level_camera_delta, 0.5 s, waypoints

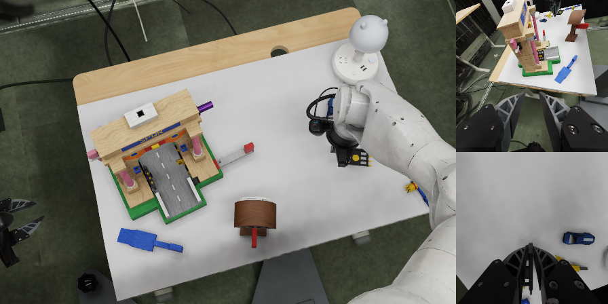R 263 1155 404, 0 100 2, 11 -2 99, 8. L -387 1003 211, 47 74 47, 46 25 -85, 27. Camera 1230, 0 95 32, 100 0 0

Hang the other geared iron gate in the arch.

R462460494505514506492 L544500498516504506501
